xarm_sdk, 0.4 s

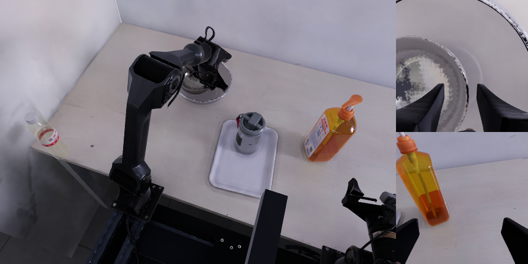R 178 -290 171, 94 4 -34, 0 -99 -13, 100. L 447 238 79, 29 3 -96, -35 -93 -14, 40. Camera -201 37 851, 49 18 -85, 35 -94 0
right.set_servo_cartesian([177.5, -290.1, 170.6, -158.6, -68.4, -20.1])
right.set_gripper_position(850)
left.set_servo_cartesian([447.1, 237.8, 78.7, -171.8, -14.7, -22.8])
left.set_gripper_position(344)

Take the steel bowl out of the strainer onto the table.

right.set_servo_cartesian([177.6, -290.2, 170.6, -158.7, -68.5, -20.1])
left.set_servo_cartesian([448.9, 238.0, 59.2, -172.1, -15.5, -22.3])
left.set_gripper_position(0)
